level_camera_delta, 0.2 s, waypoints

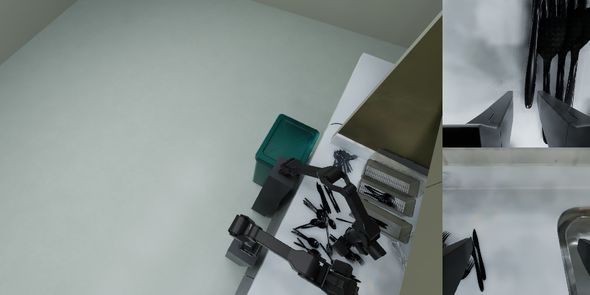R 425 981 -103, 66 63 -41, -53 0 -85, 85. L 590 1239 107, 4 100 -5, -77 0 -63, 19. Camera 1263, 0 90 44, 100 0 0

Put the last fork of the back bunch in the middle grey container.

R500500500 L500509500500500500501
